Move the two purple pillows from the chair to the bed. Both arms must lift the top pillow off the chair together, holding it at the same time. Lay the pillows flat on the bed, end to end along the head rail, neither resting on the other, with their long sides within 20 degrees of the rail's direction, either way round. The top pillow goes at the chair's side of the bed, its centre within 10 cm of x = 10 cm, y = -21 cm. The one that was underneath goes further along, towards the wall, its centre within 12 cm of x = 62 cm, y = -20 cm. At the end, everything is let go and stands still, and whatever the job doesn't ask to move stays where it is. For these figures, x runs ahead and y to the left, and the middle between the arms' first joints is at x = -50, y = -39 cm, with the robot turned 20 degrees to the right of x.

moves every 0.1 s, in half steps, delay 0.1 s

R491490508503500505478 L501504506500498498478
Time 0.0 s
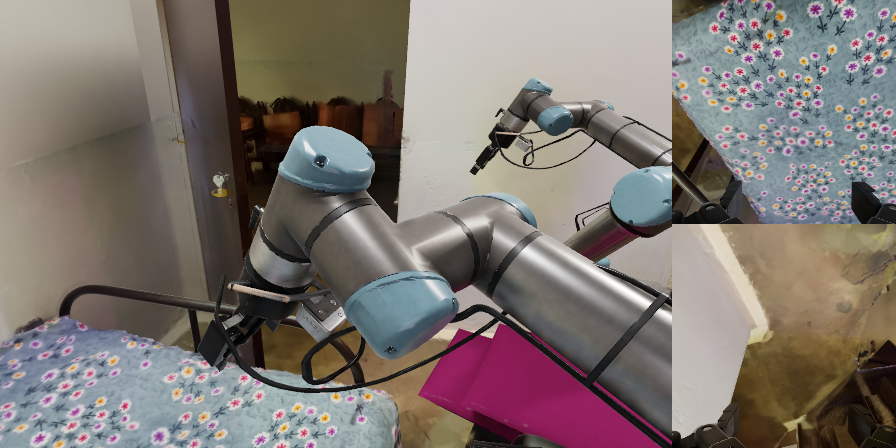C523 R619592574460588524445498417087 L470592358462588529441501419088

R483482516506500511478 L502506510501496496478
R457450538518498527478 L505516525501488487478
R436424556527498541490 L508524539502482481490
R417380573539492559490 L516534556502474473487
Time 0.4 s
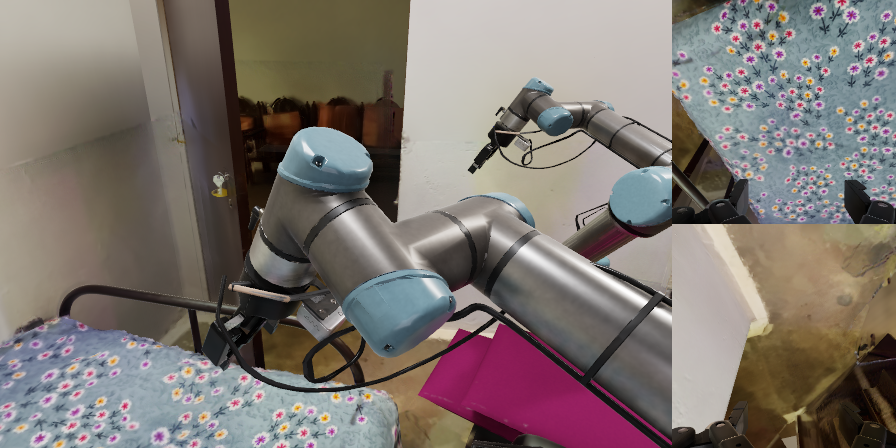C523 R617590576456585527445498416071 L471592359463589528443502418072

R407344581550488573500 L521542569503468467500
R411312572560482579500 L527548578500464461500
R418290558565476582500 L532552583500462459500
R439276529570470581500 L537556586497460458500
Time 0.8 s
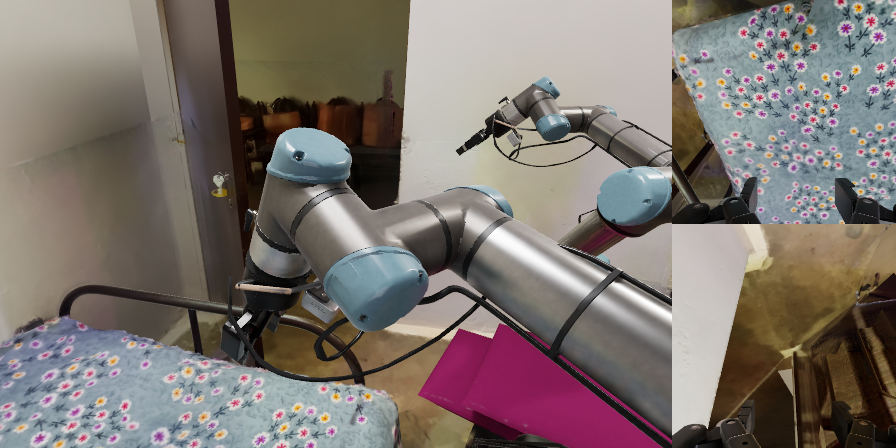C523 R606573586433563539449499414066 L473597366471593525454510412066

R456272503572464579500 L543558587495460458500
R482282471572456571500 L547558588491460459500
R503296446571452563500 L551558587489458459500
R527320423566448549500 L557560586485458460500
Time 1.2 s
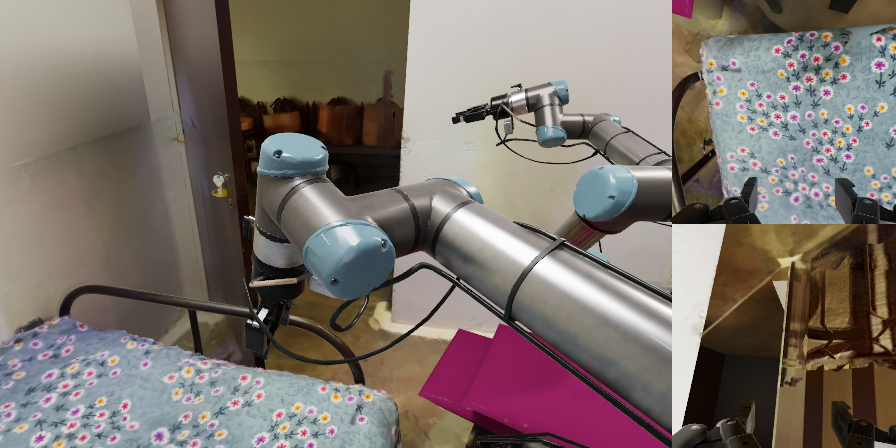C523 R600546588412525541460510409066 L477604377484597520471514405066

R546342408561446538500 L561560585483458459500
R562362389556444521500 L565560584481460461500
R572376376550444506500 L569560584480460461500
R568390351549444479500 L572558581478460462500
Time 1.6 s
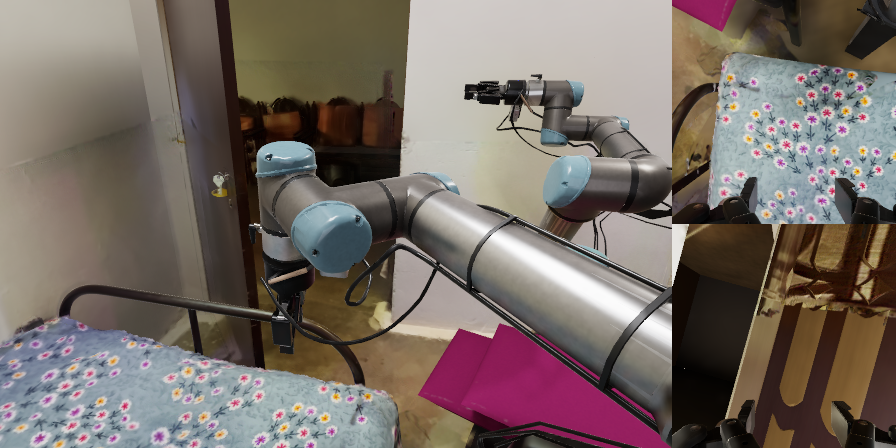C523 R604524578403498524476529407066 L484611387498599512490511401066

R562402329550446457500 L576558580476460462500
R539422318547452433500 L582558577472462465500
R519438312548460416500 L586558576470462465500
R495462313543470403500 L589556573468464466500
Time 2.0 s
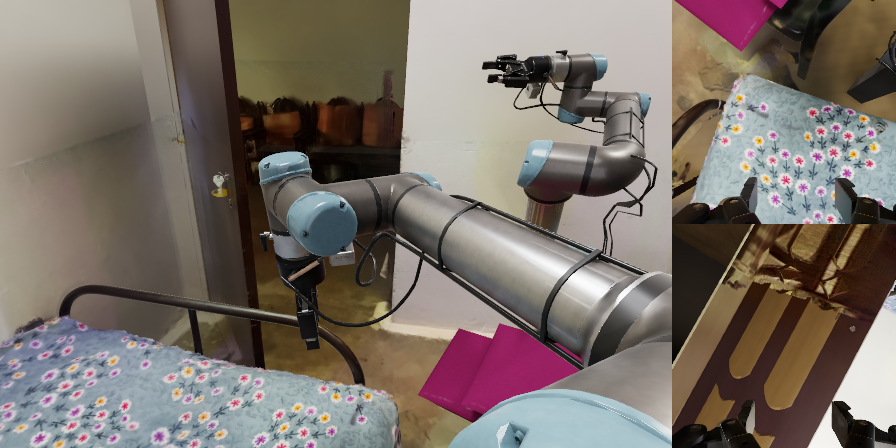C523 R611510559400508502502550413066 L493619396513599503508502400066

R479478316541478395500 L591556573467464468500
R462500320536484392500 L595554570465464469500
R452514320536488390500 L596552568463466471500
R440536325532492389500 L598550565461466471500
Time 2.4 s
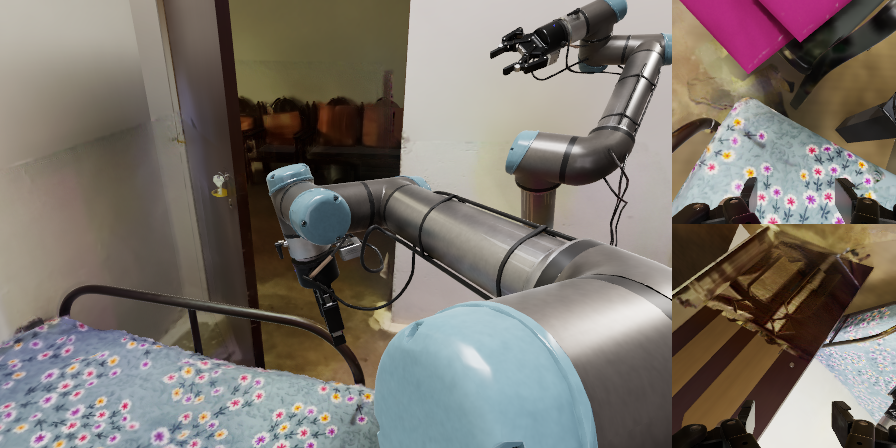C523 R609506536412547496534557425066 L503625405526596492522486403066

R432554326530494389500 L599550563461468471500
R428578333527498388500 L603548560460468474500
R423596339525500388500 L605546560458470474500
R421614349523502387500 L606544557456470477500
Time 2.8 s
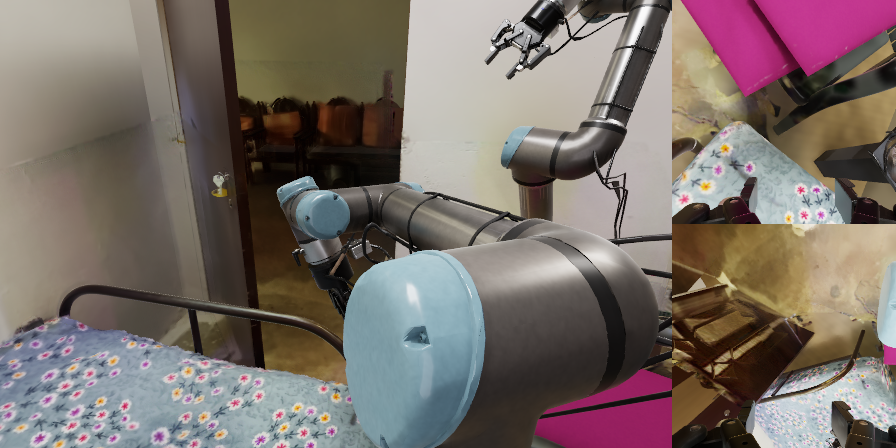C523 R601511515442582503560545434066 L515632412539590482532468411066

R424614365520502393500 L606544557456472477500
R439600394516502413500 L583532544466478483500
R446628409514502413500 L582532542466480483500
R452660416511502410500 L584532541466480483500
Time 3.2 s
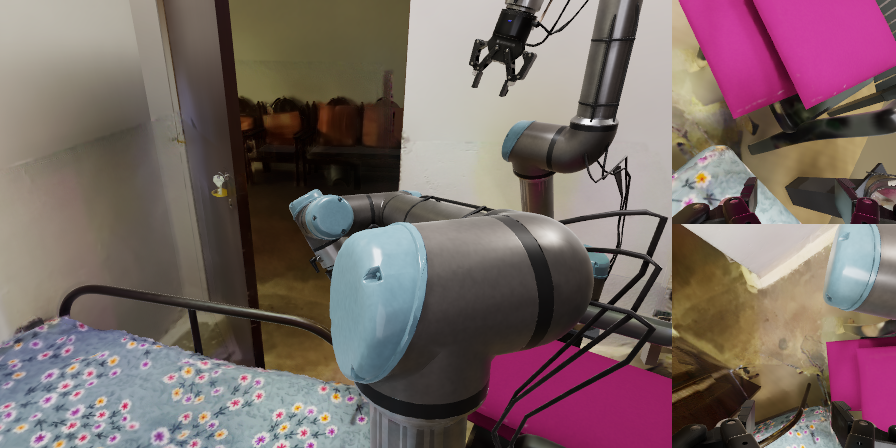C523 R592523498482598512574521437066 L527637418550582472538450422066

R454686420507502400500 L594534546461480482500
R452698420504504395500 L602536548457478482500
R463698430499504400500 L609538550455478483500
R477666448495504419500 L584528539467484487500
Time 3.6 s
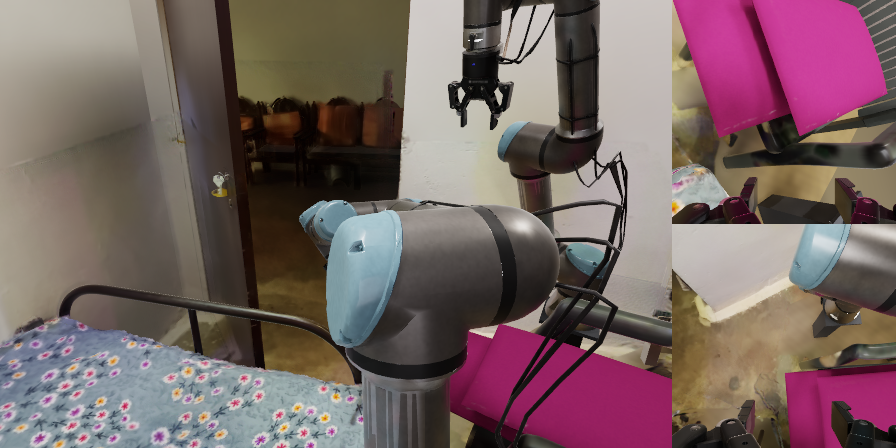C523 R586544488521597516577494437066 L538641423558573465540436434066

R488680453491506420500 L586528539465484487500
R499694457480508425500 L588528539465484487500
R507712458472510424500 L597532543462482486500
R514726458461514431500 L602534546460482484500
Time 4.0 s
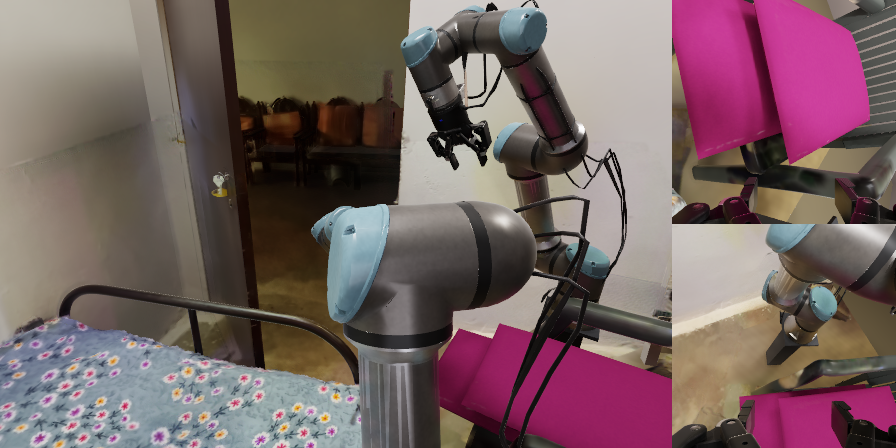C523 R583566482553584512569466436066 L548644428565564459540425447066

R518734459452516439500 L606536547458482484500
R521738465443520451500 L597532543462484486500
R524740470437524462500 L588530539467486487500
R526740480433530475500 L568522531473488489500
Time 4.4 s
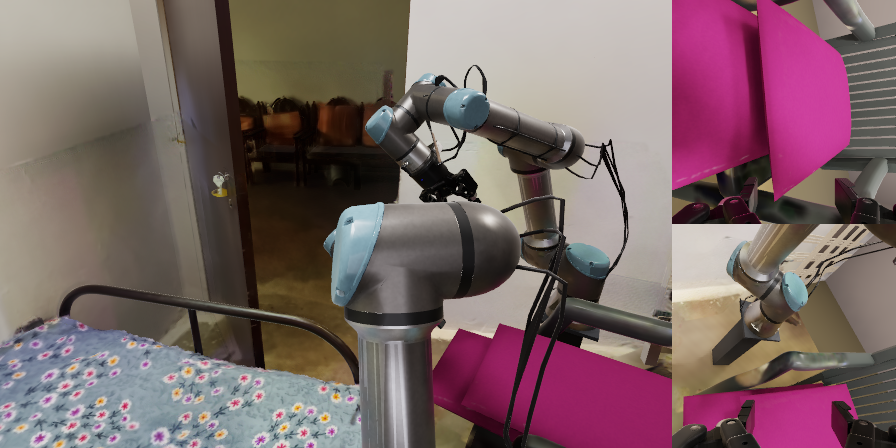C523 R585593477574567494552438441066 L560648433572552454538415464066

R530740487431534484500 L552518524480492492500
R536736498429538495500 L534512517487494495500
R542730505431542500500 L521506510493496497500
R546704513436540507500 L511504506
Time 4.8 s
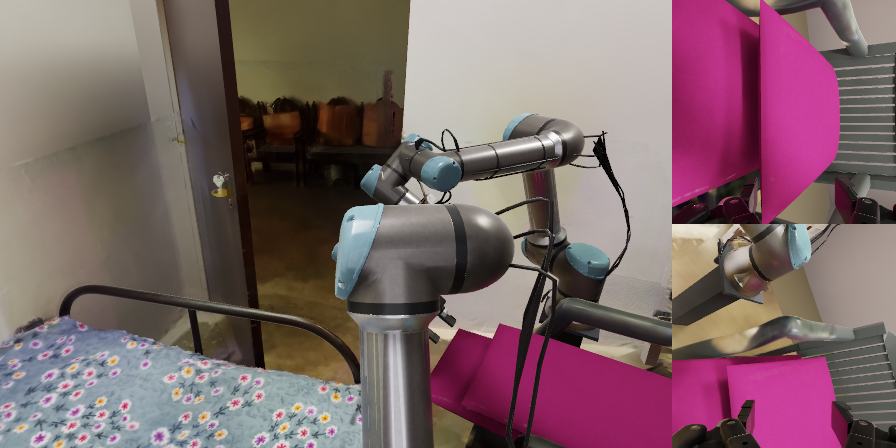C523 R588622475577555466538419456066 L567651436576545453536411473066

R548680516443538510500 L507502505
R542636516457532511500 L503502503
R535600513467524509500
R524562509479516507500
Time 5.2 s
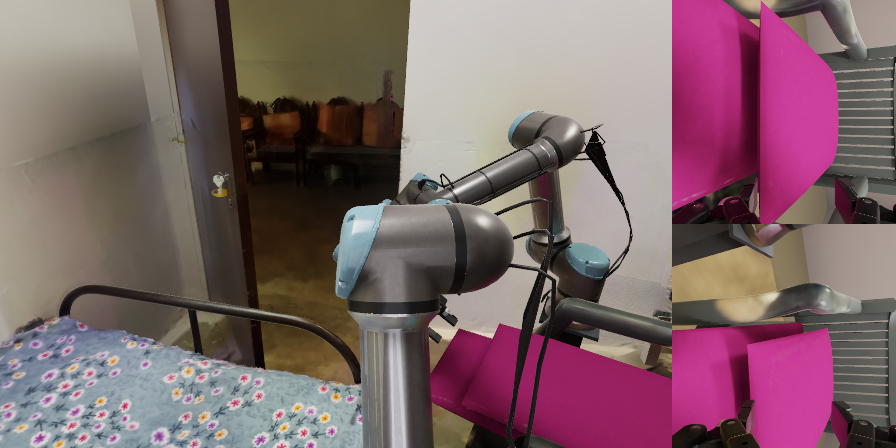C523 R592643476569547445535412469066 L568651437576545453536410474066

R516536507489510504500
R509518504495506503500
R505508503
R502504502
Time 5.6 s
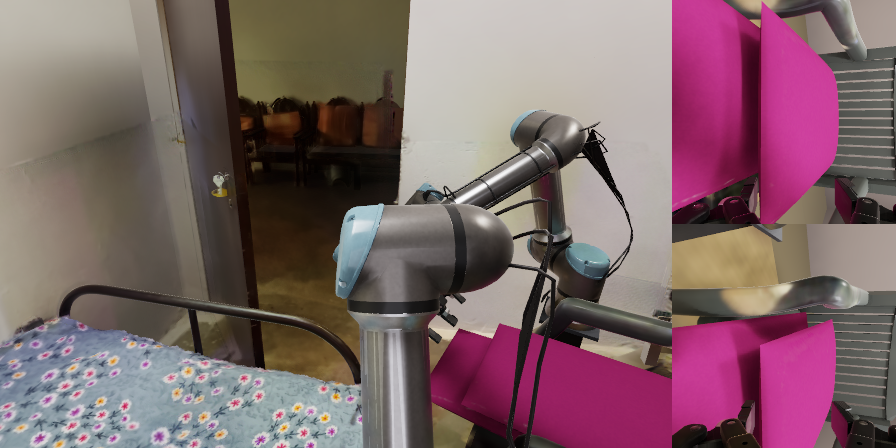C523 R595650477564543436536410474066 L568651437576544453536410474066

hold
hold
hold
hold
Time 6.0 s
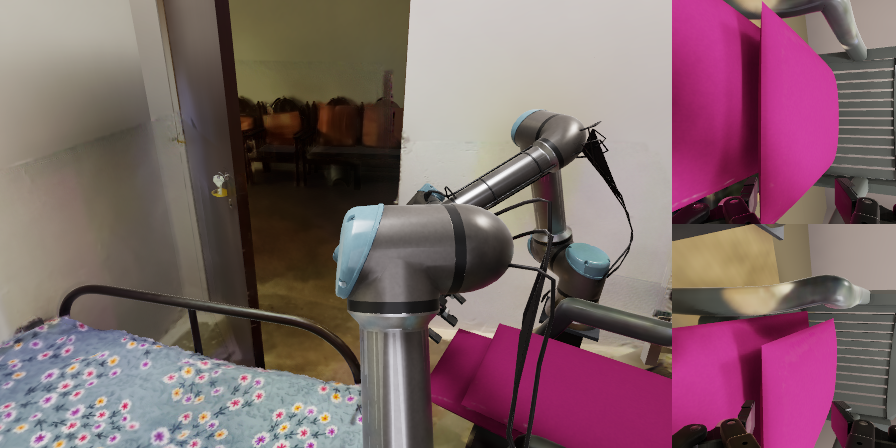C523 R595651477563544436536410474066 L568651437576544453536410474066

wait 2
R505506495498498498500 L505506495498500498500
R510514490 L510514490
R524536479495498495500 L526536478495500495500
R538556467494498491500 L538556467494500491500
R550574457494498489500 L552574456492500490500
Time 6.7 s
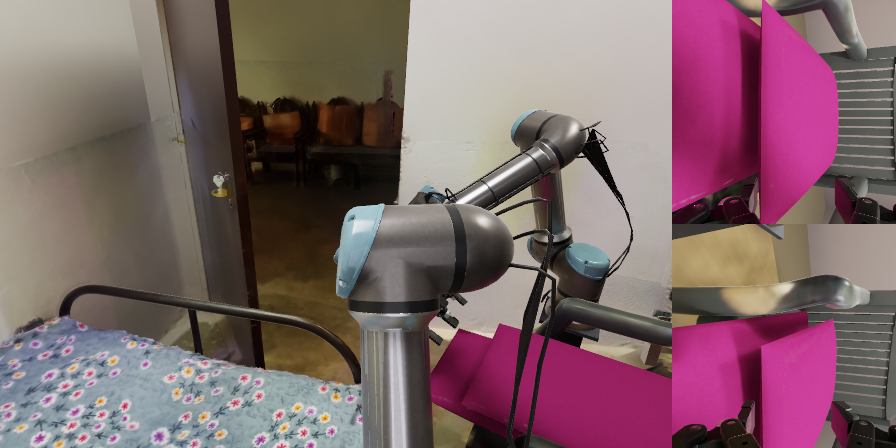C523 R596652476564543436536410475066 L570653436577543452535410475066

R559586451491498488500 L561586448491500488500
R566584445491500488500 L568584445491498488500
R570578444494500489500 L571578442492498490500
R570562446494500491500 L570562444494498491500
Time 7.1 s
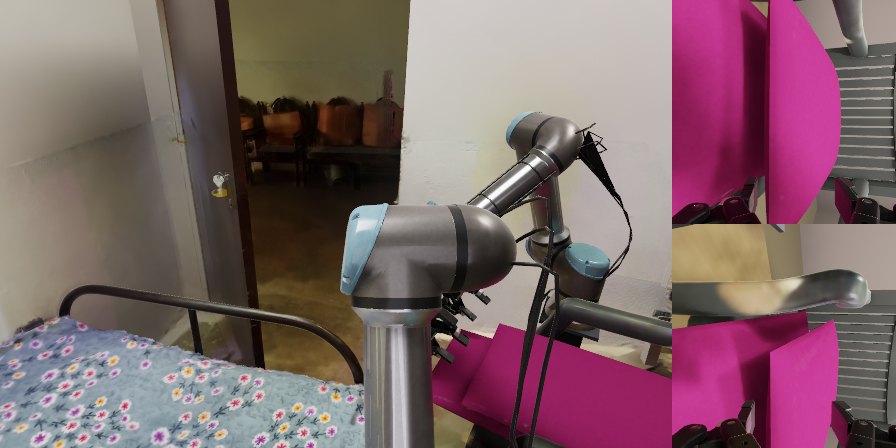C523 R602660472565538435532408478066 L575661431578539451532408478066

R569550449496500493500 L568548447497500495500
R566536453 L565536451
R562528456 L562524454
R555518462 L555516460
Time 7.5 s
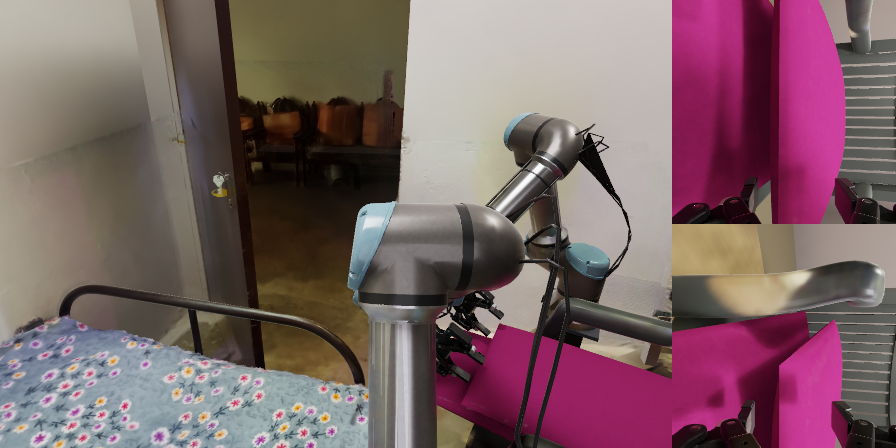C523 R610668465567534434529406480066 L583668425580535451529406480066

R550514465 L550510465
R539508473 L539508471
R530506479 L530504479
R519504486 L519502486
